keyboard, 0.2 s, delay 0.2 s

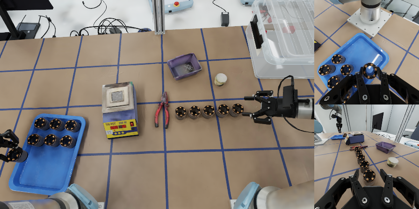R 329 707 304, -84 47 27, 31 0 95, 72. L -596 674 107, 24 93 -29, -77 0 -63, 49. Camera 793, -5 91 41, 100 6 0

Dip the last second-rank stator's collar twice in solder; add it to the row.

L> d51 r16 w16 i1 q8 l3 x40
